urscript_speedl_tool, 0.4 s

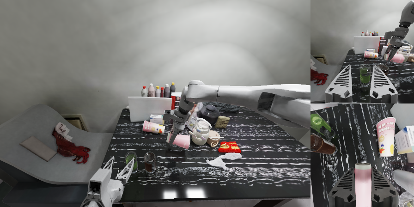R 105 589 501, -19 98 5, 19 -1 98, 66. L -148 505 299, 10 34 93, 99 0 -11, 84. Base. Camera 676, 0 54 84, 100 0 0

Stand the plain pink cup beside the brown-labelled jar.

speedl(in_tool([0.031, -0.053, -0.060, 0.14, 0.46, -0.23]), a=5) # right
rq_move(120) # right
speedl(in_tool([0.000, 0.000, 0.000, 0.00, 0.00, 0.00]), a=5) # left
rq_move(74) # left
set_base([0.000, 0.000, 0.000])
